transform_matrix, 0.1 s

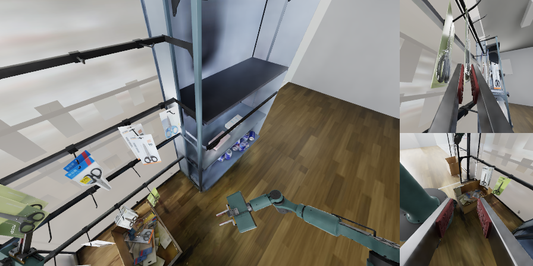R 444 -98 621, -23 85 -48, 96 26 0, 30. L 364 596 806, 72 -20 67, -30 -95 3, 7. Base. Camera 303 0 1383, 68 0 -73, 0 -100 0
right matrix: -0.123 0.965 -0.232 0.444 0.460 0.263 0.848 -0.098 0.879 -0.002 -0.476 0.621; gripper: 0.030
left matrix: -0.630 -0.295 0.718 0.364 0.217 -0.955 -0.202 0.596 0.745 0.029 0.666 0.806; gripper: 0.007
base: 0.000 0.000 0.000

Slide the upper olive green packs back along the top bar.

right matrix: -0.123 0.965 -0.233 0.444 0.460 0.264 0.848 -0.098 0.880 -0.003 -0.476 0.621
left matrix: -0.633 -0.304 0.712 0.361 0.219 -0.953 -0.212 0.596 0.743 0.022 0.669 0.806; gripper: 0.000
